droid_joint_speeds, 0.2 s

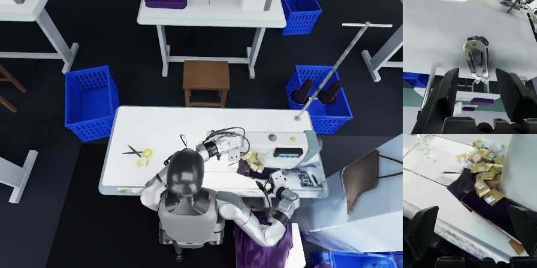R joints 23 -47 -39 4 31 10 71, 168 -338 112, 68 44 -59, 49 -87 -7, 82. L joints -142 -17 -119 64 -33 -13 -78, 302 -145 236, 49 9 -87, -21 98 -2, 43. Camera -170 -38 1148, 47 1 -88, 7 -100 2

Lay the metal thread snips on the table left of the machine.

[0.00, 0.00, 0.00, 0.00, 0.00, 0.00, 0.00, 0.00, -0.01, 0.03, -0.03, -0.17, 0.00, 0.12, 0.11, 0.48]
